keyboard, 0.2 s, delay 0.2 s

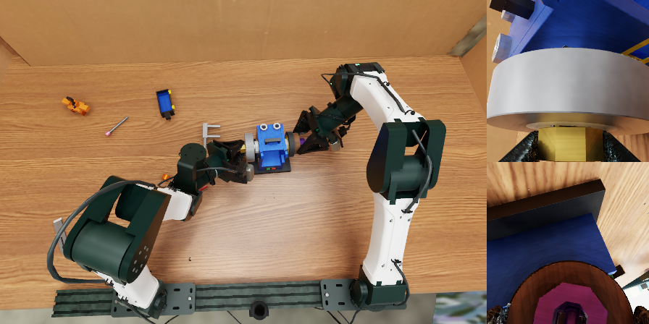R 158 691 331, -65 70 -29, 9 -31 -95, 60. L -4 699 316, 67 33 66, 8 85 -52, 29. Camera 785, 1 93 37, 100 -1 0

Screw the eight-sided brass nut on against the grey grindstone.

R> a1 x2 L> i4 x29
